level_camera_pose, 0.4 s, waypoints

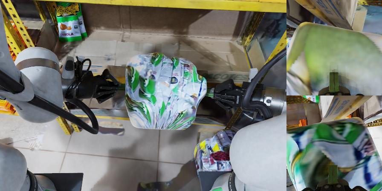R 222 576 423, -87 29 40, 24 95 -19, 0. L -59 571 438, 85 41 32, 34 -90 27, 0. Camera 1230, 1 82 58, 100 -1 0
R556644356413529540524595481000 L485643360585541532534410527000

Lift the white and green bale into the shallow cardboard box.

R561621357412512547504598481000 L496619362590522538510405530000
